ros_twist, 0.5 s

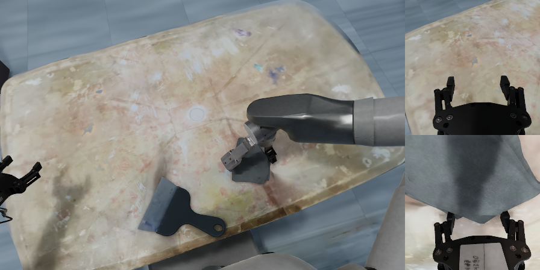R 357 -281 14, 5 -23 -97, 98 22 0, 69. L 446 349 209, 79 -46 -41, -50 -86 0, 69. Camera 127 3 820, 38 -13 -91, -32 -95 0

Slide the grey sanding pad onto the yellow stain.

right_twist: {linear: {x: -0.050, y: 0.138, z: -0.002}, angular: {x: 0.09, y: 0.03, z: 0.00}}
right_gripper: {position: 0.070}
left_twist: {linear: {x: 0.000, y: 0.000, z: 0.000}, angular: {x: 0.00, y: 0.00, z: 0.00}}
left_gripper: {position: 0.069}
